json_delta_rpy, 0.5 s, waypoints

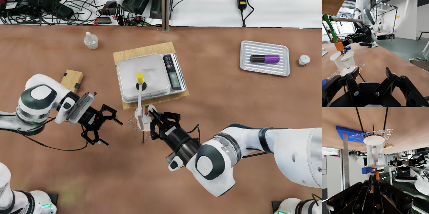R 326 45 267, 75 64 -16, -65 76 4, 9. L 260 184 203, -45 -83 -34, -88 48 0, 88. Camera 3 0 1023, 42 2 -91, 3 -100 -1

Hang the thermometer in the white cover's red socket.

{"right": {"position": {"x": 0.4, "y": 1.7, "z": -7.0}, "rotation": {"roll": -0.5, "pitch": 0.1, "yaw": 0.0}, "grip": 0.00}, "left": {"position": {"x": -0.1, "y": 0.0, "z": 0.2}, "rotation": {"roll": 0.1, "pitch": 0.0, "yaw": -0.1}, "grip": 0.99}}
